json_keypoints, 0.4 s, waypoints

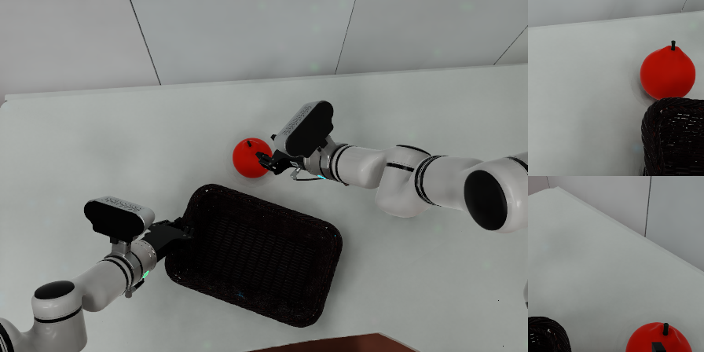R 492 27 142, 48 50 -72, 72 -69 0, 38. L 369 196 101, 53 -38 -76, -40 -90 17, 17. Camera 111 68 1017, 35 -3 -94, -7 -100 0
{"right": {"points": [435.1, -33.3, 228.0, 471.4, 47.0, 141.5, 513.3, 7.0, 141.5]}, "left": {"points": [304.6, 241.6, 191.3, 361.2, 179.3, 103.8, 375.9, 212.2, 97.6]}}

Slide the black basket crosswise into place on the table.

{"right": {"points": [438.3, -30.4, 225.1, 474.9, 49.6, 138.5, 516.4, 9.9, 138.5]}, "left": {"points": [301.3, 236.9, 196.6, 363.8, 185.2, 107.6, 371.0, 203.6, 104.2]}}
